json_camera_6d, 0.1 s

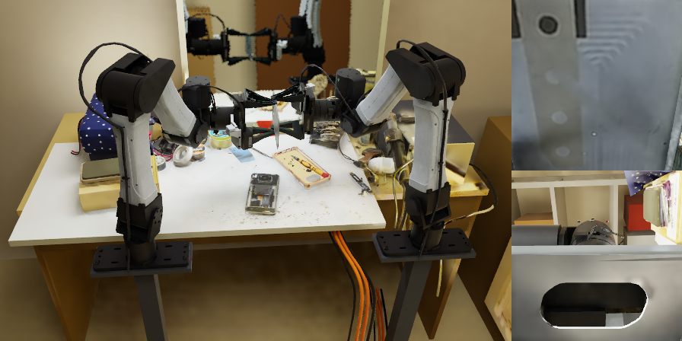R 50 -143 1205, -100 4 -6, 0 82 57, 78. L 35 -127 1181, 100 -3 7, -1 83 56, 78. Camera 788, 0 -81 -58
{"right": {"position": [0.050, -0.143, 1.205], "rotation": [-0.068, -0.565, 0.822, 0.000, 0.824, 0.566], "gripper": 0.078}, "left": {"position": [0.035, -0.127, 1.181], "rotation": [0.073, 0.561, -0.824, -0.015, 0.827, 0.562], "gripper": 0.078}}

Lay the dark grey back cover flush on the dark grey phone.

{"right": {"position": [0.051, -0.143, 1.205], "rotation": [-0.068, -0.566, 0.822, 0.000, 0.824, 0.567], "gripper": 0.071}, "left": {"position": [0.035, -0.127, 1.181], "rotation": [0.073, 0.562, -0.824, -0.015, 0.827, 0.562], "gripper": 0.074}}
